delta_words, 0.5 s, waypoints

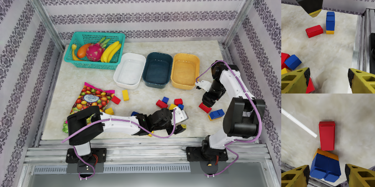R 352 840 416, 7 99 -8, 71 1 71, 49. L 182 824 302, 83 49 27, 30 1 -95, 51. Camera 939, -2 87 49, 100 2 0

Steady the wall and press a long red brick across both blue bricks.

R left 4 down 57 away 10 tipaway 2 ccw 1 open 1 L right 0 open 1
